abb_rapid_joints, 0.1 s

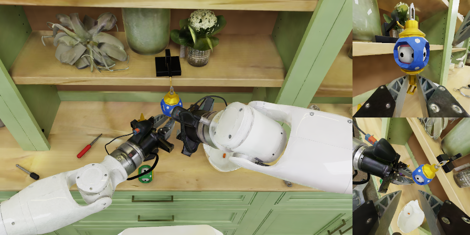R joints 63 -43 -44 -127 102 41 -7, 458 -49 341, 65 32 -69, 75 -42 51, 40. L joints 28 -32 -4 -118 -67 -9 21, 534 -12 277, 77 -64 -2, -64 -77 0, 14. Camera 2 2 909, 65 -4 -76, -3 -100 2
T_ROB_R: MoveAbsJ [63.4,-43.2,-43.5,-127.3,102.4,40.8,-7.0], vmax, fine, tool0;
T_ROB_R: g_MoveTo 40.1;
T_ROB_L: MoveAbsJ [28.4,-31.5,-4.3,-117.9,-67.3,-8.7,20.8], vmax, fine, tool0;
T_ROB_L: g_MoveTo 13.9;

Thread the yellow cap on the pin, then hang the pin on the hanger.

T_ROB_R: g_MoveTo 40.5;
T_ROB_L: MoveAbsJ [28.4,-31.8,-4.3,-117.2,-67.4,-8.8,20.3], vmax, fine, tool0;
T_ROB_L: g_MoveTo 0.0;
